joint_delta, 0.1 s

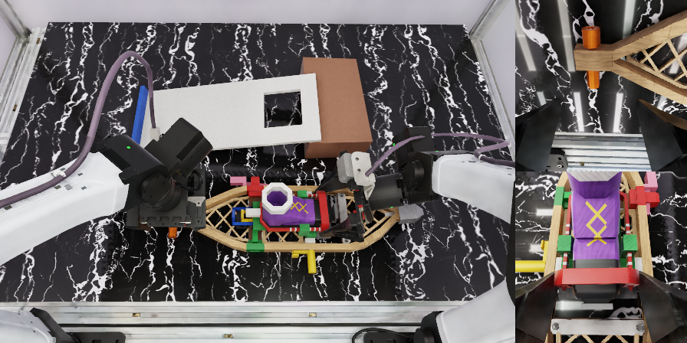R joints 3 97 43 -33 -68 -86, 245 -147 51, -2 92 -38, 100 2 -1, 82. L joints -40 91 60 -50 -9 -40, 216 134 63, 23 2 -97, 1 -100 -2, 79. Camera -10 -11 724, 45 -1 -89, 0 -100 1

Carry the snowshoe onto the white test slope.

R500500500500500500487 L502470460534503517501
